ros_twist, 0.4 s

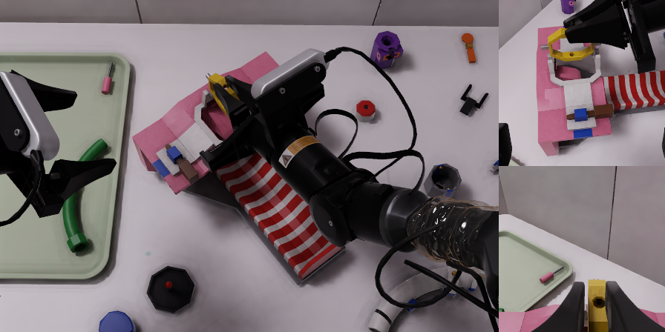R 392 34 193, 77 59 -25, 61 -79 1, 11. L 287 178 277, 45 -70 -56, -85 -53 -1, 87. Camera -28 -8 864, 43 2 -90, 2 -100 -1

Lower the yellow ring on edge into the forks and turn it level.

right_twist: {linear: {x: 0.001, y: -0.001, z: 0.001}, angular: {x: 0.00, y: 0.00, z: 0.00}}
right_gripper: {position: 0.000}
left_twist: {linear: {x: 0.000, y: 0.000, z: 0.000}, angular: {x: 0.00, y: 0.00, z: 0.00}}
left_gripper: {position: 0.086}
